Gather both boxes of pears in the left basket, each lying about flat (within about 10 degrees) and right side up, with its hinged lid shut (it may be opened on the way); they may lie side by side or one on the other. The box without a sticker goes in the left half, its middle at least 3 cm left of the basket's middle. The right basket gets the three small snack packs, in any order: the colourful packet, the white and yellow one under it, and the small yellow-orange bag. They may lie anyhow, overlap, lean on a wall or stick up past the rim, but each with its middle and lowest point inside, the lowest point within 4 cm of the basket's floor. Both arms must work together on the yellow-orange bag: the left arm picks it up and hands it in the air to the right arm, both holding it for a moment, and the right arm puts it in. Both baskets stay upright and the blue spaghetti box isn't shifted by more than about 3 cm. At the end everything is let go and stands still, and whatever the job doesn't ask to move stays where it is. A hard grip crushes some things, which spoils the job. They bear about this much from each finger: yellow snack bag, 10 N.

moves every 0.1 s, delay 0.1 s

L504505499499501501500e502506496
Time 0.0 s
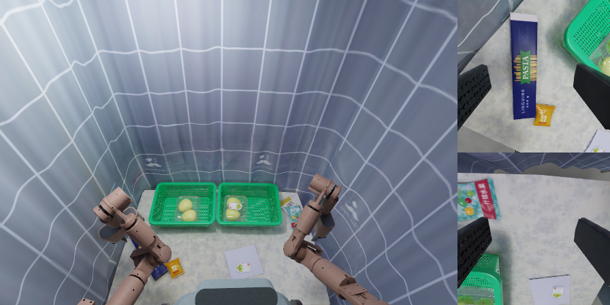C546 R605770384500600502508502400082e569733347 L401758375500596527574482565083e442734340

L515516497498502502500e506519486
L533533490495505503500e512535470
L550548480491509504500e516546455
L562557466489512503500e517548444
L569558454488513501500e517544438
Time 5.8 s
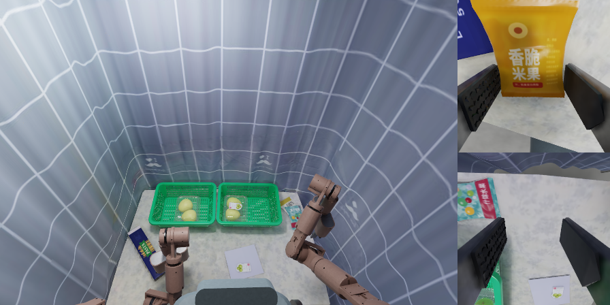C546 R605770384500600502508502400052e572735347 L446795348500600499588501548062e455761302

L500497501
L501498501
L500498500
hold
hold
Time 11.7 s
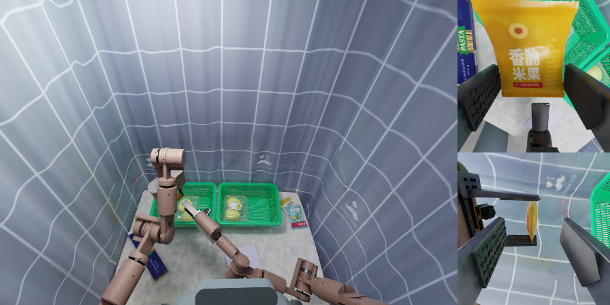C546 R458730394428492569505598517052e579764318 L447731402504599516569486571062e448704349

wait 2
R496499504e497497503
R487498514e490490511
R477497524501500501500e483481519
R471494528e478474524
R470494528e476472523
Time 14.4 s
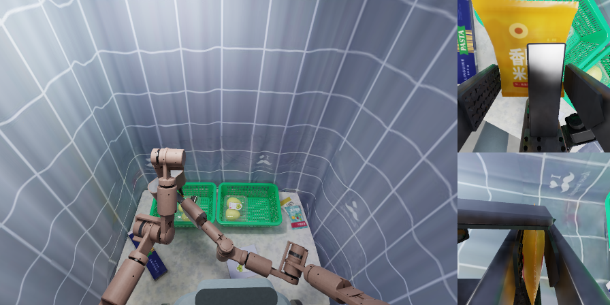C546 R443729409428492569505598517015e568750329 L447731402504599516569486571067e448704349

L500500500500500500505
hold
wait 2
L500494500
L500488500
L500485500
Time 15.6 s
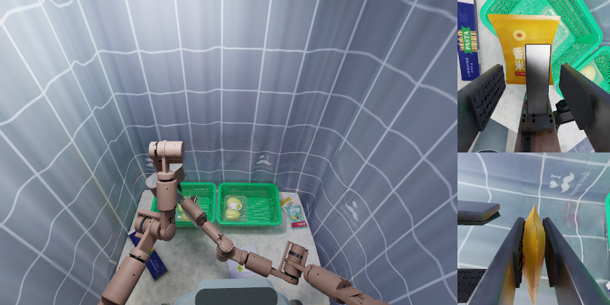C546 R443729409428492569505598517015e568750329 L447722402504599516568486572047e450695348

L500489500500500500460
L500495500500500500476e505493497
Le506496496
hold
hold
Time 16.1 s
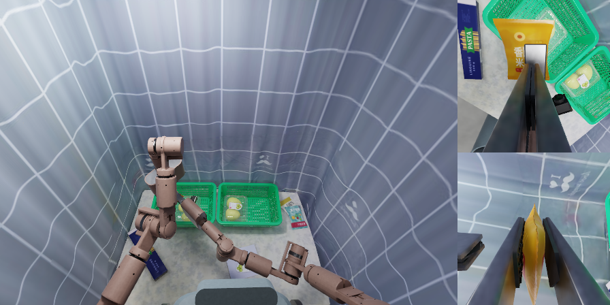C546 R443729409428492569505598517015e568750329 L446719402504599516568486572000e451691348

hold
R500499500501499500500e502501500
R502496500503496500500e507501503
R504493500505493500500e514502506
R507495501506490499500e519502509
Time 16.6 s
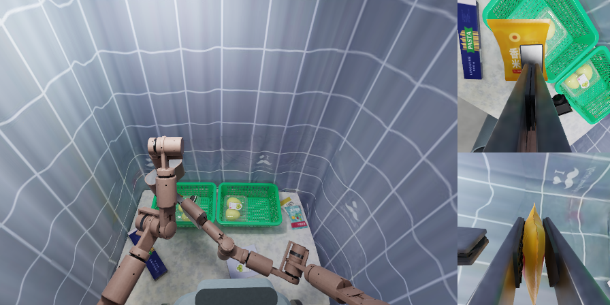C546 R442727408424490565504598520015e570750330 L447719402504599516568486572000e451691348

R509500500507488496500e523502510
R513508500507488493500e525502510
R516515500505488491500e526501510
R517521501504490490500e525498511
R515520501501493492500e520498508
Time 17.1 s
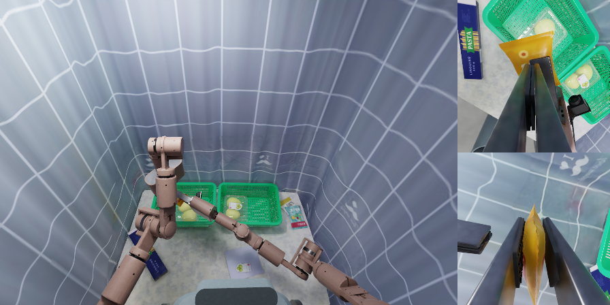C546 R448730407411492546507595531015e580751335 L447719402504599516568486572000e451691348

R510513501501496494500e512499504
R505505501501498497500e505500502
R502501501
hold
hold
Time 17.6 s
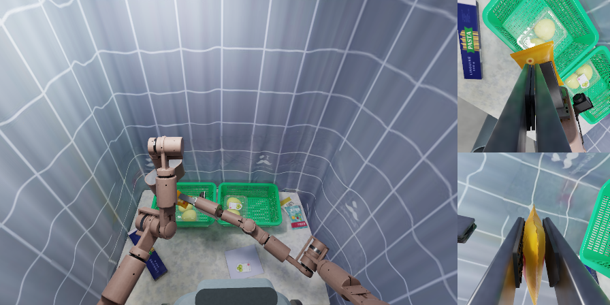C546 R451734407409497541511594532015e585751337 L447719402504599516568486572000e451691348

hold
Re500500500
R500499499502499499500e499500500
R500496499504498497500e499498501
R500495500505497495500e498497503
R502495500507496493500e498496504
R504497501508496491500e498495505
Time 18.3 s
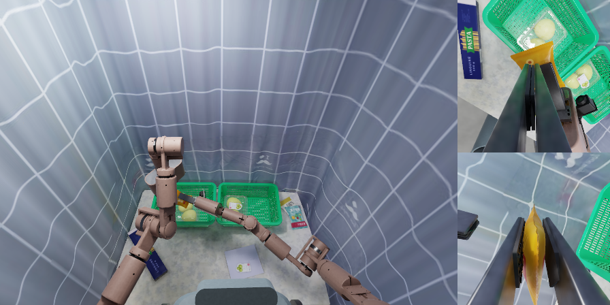C546 R451733407407500537515591539015e584750338 L447719402504599516568486572000e451691348

R507499505508496490500e497494506
R511503509508496488500e496493506
R516509512507497485500e496492507
R523514517506498483500e497491507
R530518522505500482500e497490508
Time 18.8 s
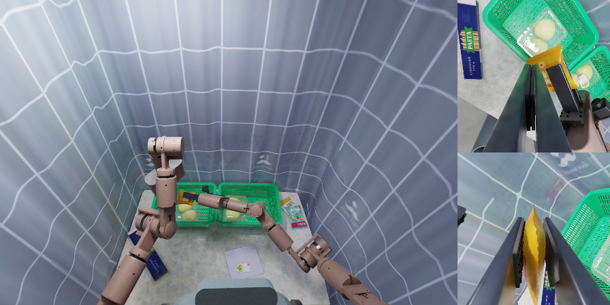C546 R457736411406517531532579553015e583747341 L447719402504599516568486572000e451691348

R537523524502501480500e497490508
R546526527500503479500e497489508
R554527528498505479500e498490508
R562528526495506479500e498490508
R568528522492508480500e498490508
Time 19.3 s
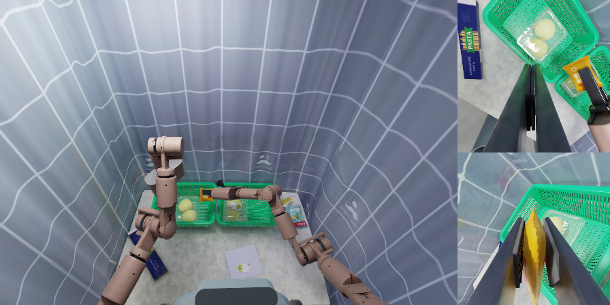C546 R480750424421550535561560552015e581741345 L447719402504599516568486572000e451691348

R572527517490509481500e499490507
R573524510489510483500e499490507
R572521503487511485500e500491506
R569519496486511487500e500490507
R564515490486510489500e500491506
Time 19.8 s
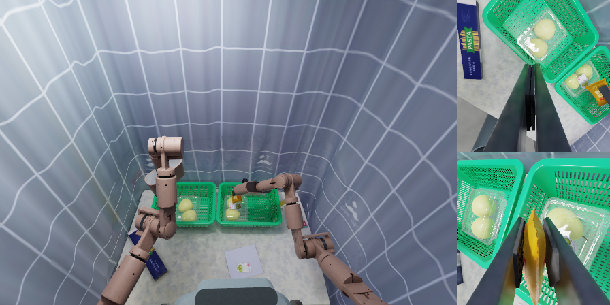C546 R518763430449579533586543528015e581736349 L447719402504599516568486572000e451691348

R557512486486510490500e500491506
R549508484486510492500e500491505
R540505483488508494500e500493504
R530503484490507496500e500495503
R521503488493505498500e500497502
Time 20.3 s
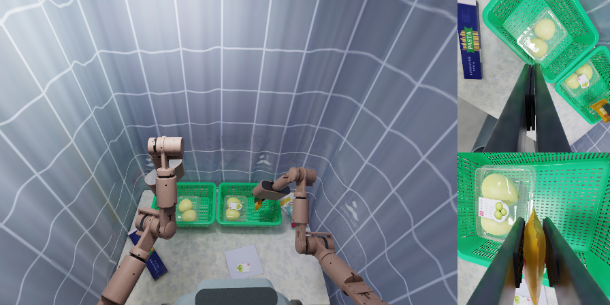C546 R545769423467593519594533504015e581732351 L447719402504599516568486572000e451691348

R512501493496503499500e500498501
R504500497e500499501
hold
hold
hold
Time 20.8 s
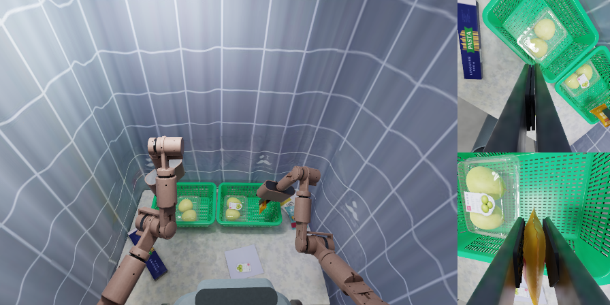C546 R550769421469594515595531499015e581733351 L447719402504599516568486572000e451691348

hold
R499526500e500514492
R496574498e500539477
R496586493e500543472
R498547491e500523484
R500511496
hold
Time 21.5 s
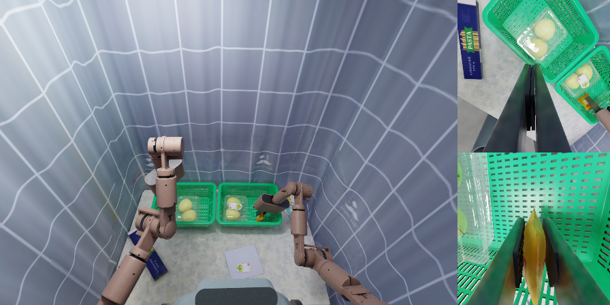C546 R549794419470594515595531498015e581744344 L447719402504599516568486572000e451691348

hold
hold
R500500501500500500517
R500500500500500500518
R500500500500500500506
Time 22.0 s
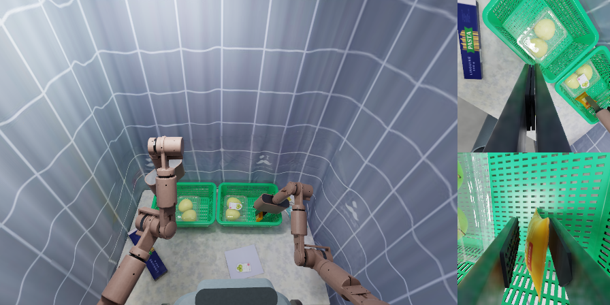C546 R549794419469594515595531498029e581744344 L447719402504599516568486572000e451691348

hold
hold
hold
R500494500500500500540
R500488500500500500540
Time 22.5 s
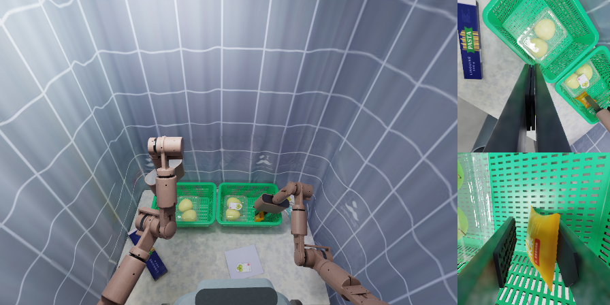C546 R549794419469594515595531498045e581744344 L447719402504599516568486572000e451691348

R500486501500500500524
R500486501500500500510
R500485500
R500485500e508495505
R500485501e509495505
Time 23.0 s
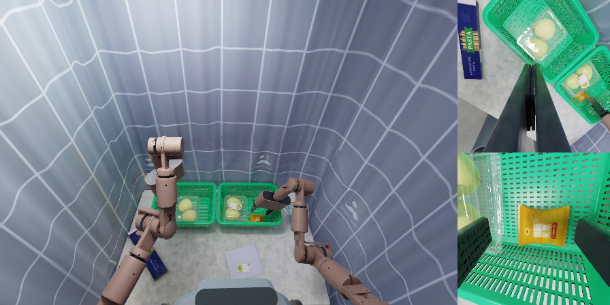C546 R548786419469594515595532498082e581741346 L447719402504599516568486572000e451691348

R502486501
R501492500
R500497500
hold
hold
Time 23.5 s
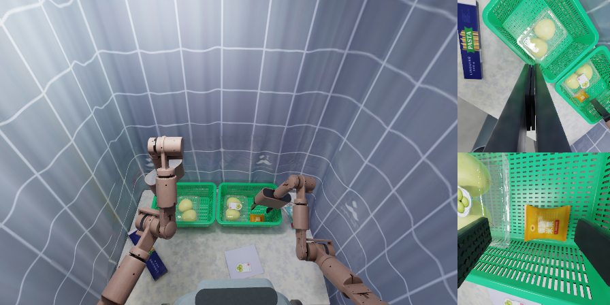C546 R548782419469594515595531498082e582739348 L447719402504599516568486572000e451691348

R495499503500500504500e500501500
R483495509501500514500e498501500
R473489517502502524500e496501499
R472484523502505529500e496501500
R479482523503505527500e498500500
R488486517502504518500e499501500
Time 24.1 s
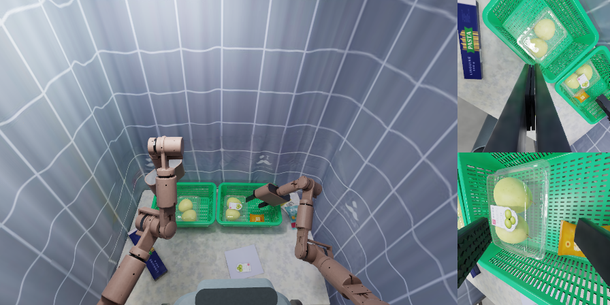C546 R538776427439577519578562497082e582739348 L447719402504599516568486572000e451691348

R496494507500503507500e499500500
hold
hold
hold
hold
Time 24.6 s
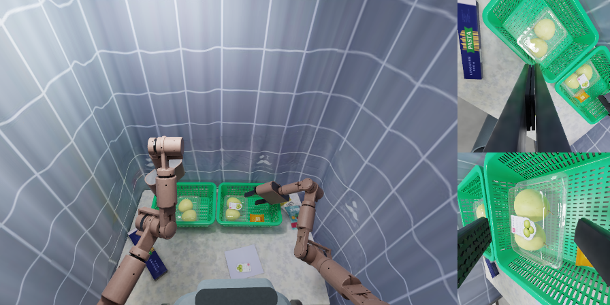C546 R536774430432570522571570495082e581739348 L447719402504599516568486572000e451691348

L499501501e499501500
L497504504e498500501
L494508508499499501500e497499502
L491512511497498503500e495497503
L488515513496499504500e493496503
L486519515496499504500e492496504
L485523517496500505500e491496504
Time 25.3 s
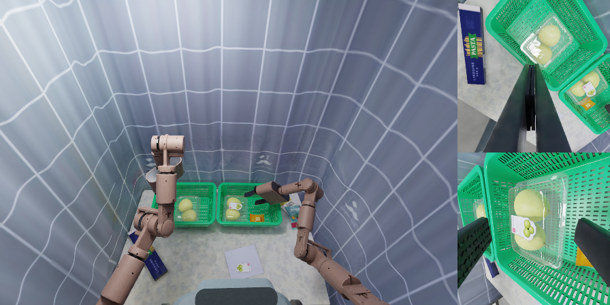C546 R536774430432570522571570495082e581739348 L442725408499599511568492573000e449690349

L485526518496501506500e489495505
L485528518496502506500e488495505
L487530517496504506500e487494505
L490532517497506506500e486494505
L493533517497508505500e486494505
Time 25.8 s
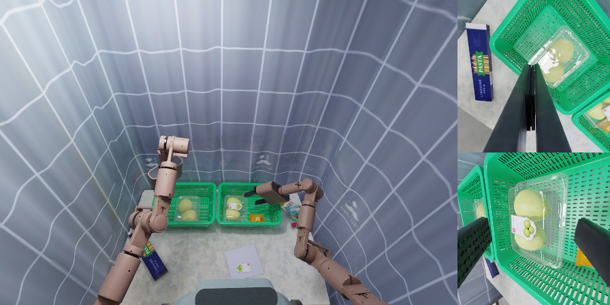C546 R536774430432570522571570495082e581739348 L435740417489599505572505570000e443687351

L497534515498510505500e484493505
L501533515500511504500e486495504
L509532514500513503500e484493504
L518531511500515501500e482491505
L522528509501516500500e485492504
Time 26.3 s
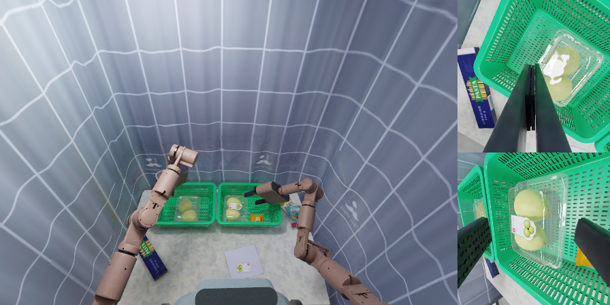C546 R536774430432570522571571495082e581739348 L436757425482598506584512553000e435684353

L525524507502516499500e487492503
L529520505503516498500e482492504
L534516502504517496500e479493504
L537512499504516495500e482494503
L536508498504515495500e488496502
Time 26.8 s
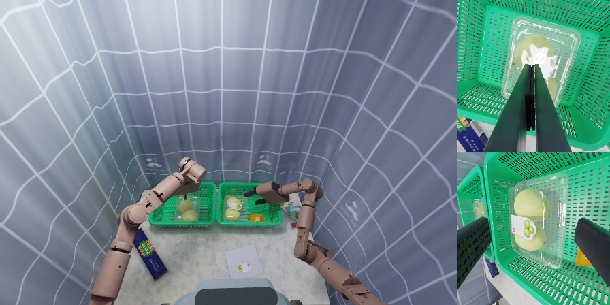C546 R536774430432570522571571495082e581739348 L452769428490598516597506525000e427681355

L534506496504513495500e491497501
L530503494503511496500e492498501
L525501494502509496500e494499501
L519500495502507497500e495499501
L510499497501504498500e497499500
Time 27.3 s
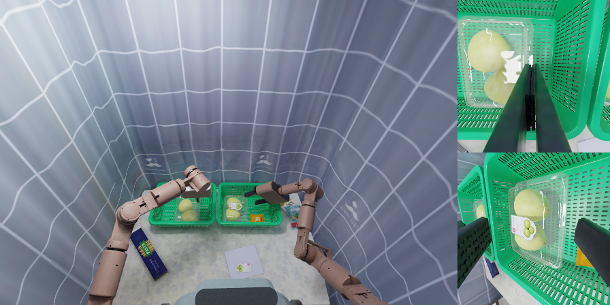C546 R536774430432570522571571495082e581739348 L468772426502597523600497504000e422680355

L504500499e500500500
hold
hold
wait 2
L500505500
L500512500
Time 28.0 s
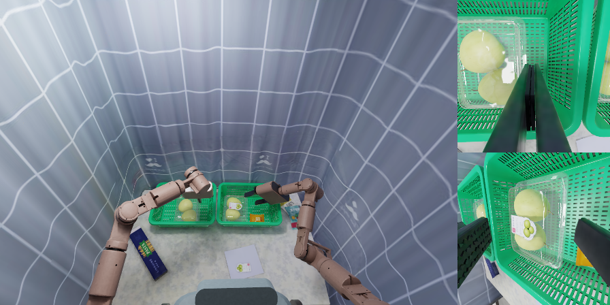C546 R536774430432570522571571495082e581739348 L470771426504597523600496502000e422680355

L500514500
L500515499
L500515499
L500515499
L500513499
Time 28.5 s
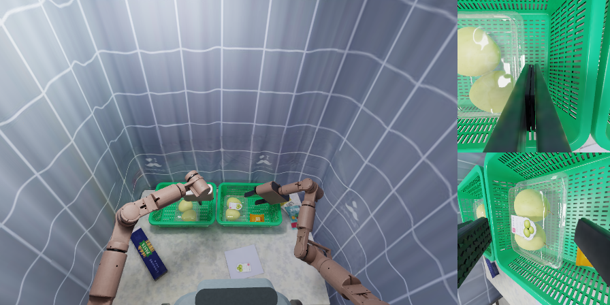C546 R536774430432570522571571495082e581739348 L471778426504597524600495502000e422683356

L500513500
L500514500
L500515499
L500515500501500500500
L500515499
